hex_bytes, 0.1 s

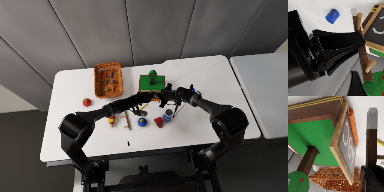R 81 837 441, -42 83 38, -37 23 -90, 10. L 24 797 427, 73 44 52, -68 59 44, 32. Camera 982, -1 88 47, 100 1 0

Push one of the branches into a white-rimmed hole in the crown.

800800800800800800FFF80680384B7D78057C2AE0
